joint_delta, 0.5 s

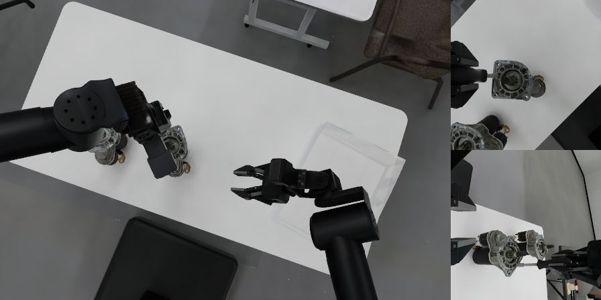R joints -69 -51 80 -84 -52 10 73, 452 -121 285, -26 82 -50, 96 21 -17, 34. L joints -117 28 -127 -92 26 7 -65, 502 104 307, 4 -2 -100, -72 69 -4, 23. Camera 430 -98 1156, 9 4 -99, 36 -93 0

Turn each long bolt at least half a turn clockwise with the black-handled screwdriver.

R500500500500500500500501 L418528519466585638447477
